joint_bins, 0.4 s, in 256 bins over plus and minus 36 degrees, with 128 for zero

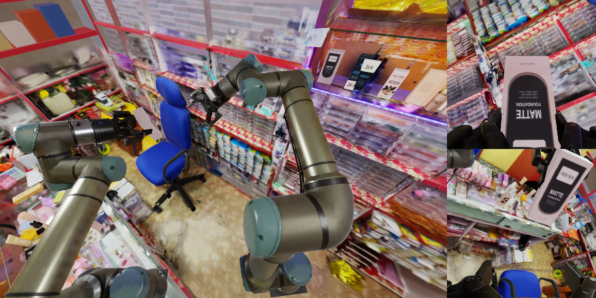R joints 90 -85 66 -72 -40 40, 514 32 548, 1 78 -63, 62 49 61, 87. L joints 84 -110 107 -146 -133 46, 458 212 571, 56 -73 -38, 82 44 36, 61. Camera -75 -50 980, 67 -4 -74, -10 -99 -3

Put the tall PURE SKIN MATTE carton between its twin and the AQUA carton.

155 154 100 144 146 174 254 128 128 128 128 128 128 176
